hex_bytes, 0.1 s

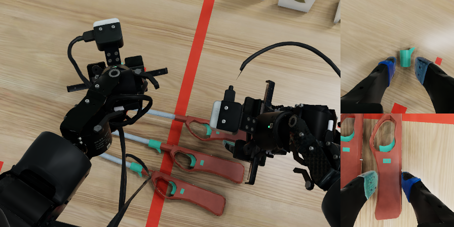R 101 866 226, -48 85 19, 22 -10 97, 29. L -95 885 344, -11 86 49, 98 1 20, 25. Camera 902, 0 96 29, 100 0 0

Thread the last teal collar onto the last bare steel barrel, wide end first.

800800800800800800CF27FD806807800800800BD4
